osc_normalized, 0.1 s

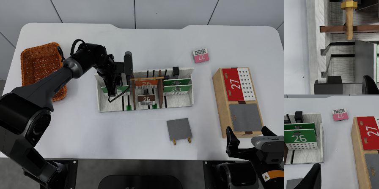R 113 -309 292, 87 2 -48, 1 -100 -1, 100. L 331 90 163, 7 -25 -97, -99 -8 -6, 20. Camera -5 3 877, 37 -1 -93, 0 -100 1

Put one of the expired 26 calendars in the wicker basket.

[0.000, 0.000, 0.000, 0.000, 0.000, 0.000, -1.00, 0.000, 0.000, 0.000, 0.000, 0.000, 0.000, 0.60]
